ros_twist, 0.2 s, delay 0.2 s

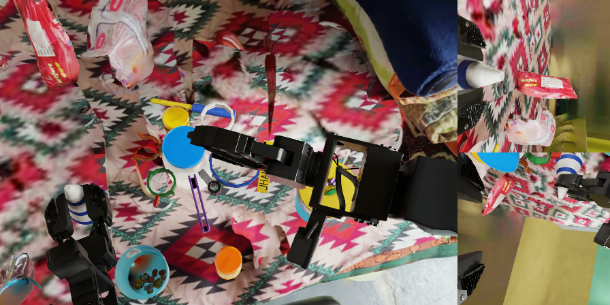R 387 -3 309, 52 83 -21, -8 29 95, 63. L 418 244 108, 95 16 -26, 17 -99 0, 37. Camera 158 6 865, 34 -8 -94, -23 -97 0

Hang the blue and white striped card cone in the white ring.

right_twist: {linear: {x: 0.000, y: 0.000, z: 0.000}, angular: {x: 0.00, y: 0.00, z: 0.00}}
right_gripper: {position: 0.064}
left_twist: {linear: {x: 0.001, y: 0.001, z: 0.110}, angular: {x: 0.00, y: 0.00, z: 0.00}}
left_gripper: {position: 0.000}
